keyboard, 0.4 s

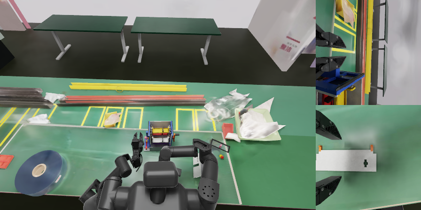R 48 1280 325, 0 100 1, -26 1 -97, 90. L -148 1061 584, -4 26 97, 100 -1 4, 23. Camera 1324, 1 77 64, 100 -1 0

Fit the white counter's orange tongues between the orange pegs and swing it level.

R> a1 f23 s1 q1 x1
